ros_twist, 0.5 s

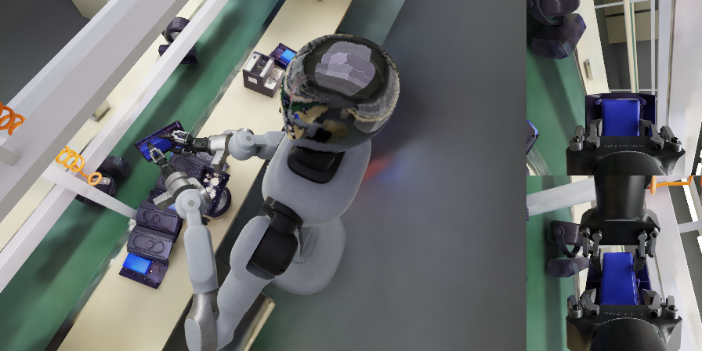R 497 44 1040, 93 33 -15, 21 -13 97, 71. L 525 79 1038, 89 -39 -24, 20 -13 97, 54. Camera -23 288 1911, 16 -32 -93, -89 -45 0

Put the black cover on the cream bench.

right_twist: {linear: {x: 0.012, y: 0.000, z: -0.003}, angular: {x: 0.00, y: 0.00, z: 0.00}}
right_gripper: {position: 0.040}
left_twist: {linear: {x: 0.000, y: 0.000, z: 0.000}, angular: {x: 0.00, y: 0.00, z: 0.00}}
left_gripper: {position: 0.040}
